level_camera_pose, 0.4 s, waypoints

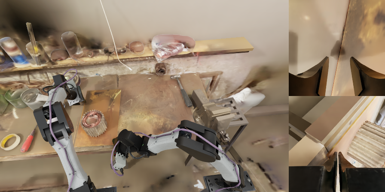R -187 794 330, -79 59 16, -59 -81 4, 2. L -428 776 591, 6 83 55, 95 -22 23, 40. Camera 807, -2 78 63, 100 3 0
R453698333421559516441419504002 L393694398506583555595478523040

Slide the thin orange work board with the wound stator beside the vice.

R457705332425565515436424507004 L393695398506582557595478523040
